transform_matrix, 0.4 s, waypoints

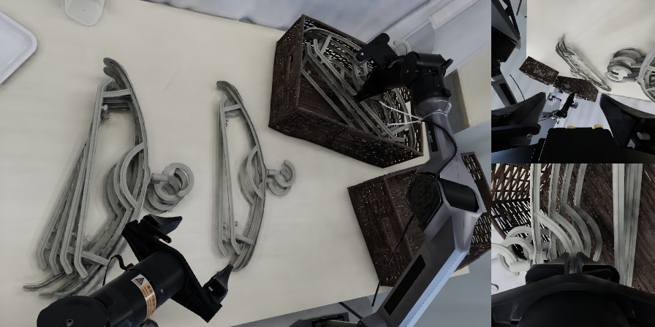R 570 -465 126, 40 -37 -84, -51 67 -54, 11. L 188 19 166, 37 -77 -52, 73 58 -35, 100. Camera 162 206 684, 26 -45 -85, -8 -89 45
right matrix: -0.764 -0.507 0.398 0.570 -0.641 0.671 -0.374 -0.465 -0.077 -0.541 -0.837 0.126; gripper: 0.011
left matrix: -0.569 0.735 0.368 0.188 0.253 0.583 -0.772 0.019 -0.782 -0.347 -0.518 0.166; gripper: 0.100

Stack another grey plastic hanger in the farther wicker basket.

right matrix: -0.767 -0.524 0.371 0.565 -0.640 0.664 -0.386 -0.464 -0.045 -0.534 -0.845 0.117; gripper: 0.026
left matrix: -0.569 0.735 0.368 0.187 0.253 0.583 -0.772 0.019 -0.782 -0.346 -0.518 0.166
